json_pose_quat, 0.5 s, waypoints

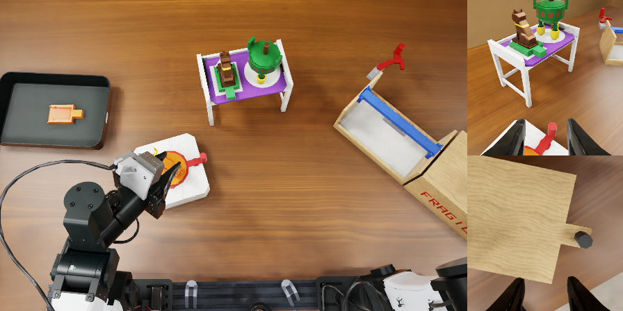R 126 -542 206, 23 -13 -97, -55 -83 -2, 32. L 239 140 200, 76 -58 -30, -61 -80 -1, 31. Camera 29 22 903, 30 0 -95, -1 -100 0
{"right": {"position": [0.126, -0.542, 0.206], "rotation": [0.027, 0.948, -0.289, 0.129], "gripper": 0.032}, "left": {"position": [0.239, 0.140, 0.200], "rotation": [0.187, 0.764, -0.260, 0.561], "gripper": 0.031}}

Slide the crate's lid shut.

{"right": {"position": [0.093, -0.568, 0.194], "rotation": [0.041, 0.914, -0.389, 0.112], "gripper": 0.034}, "left": {"gripper": 0.030}}
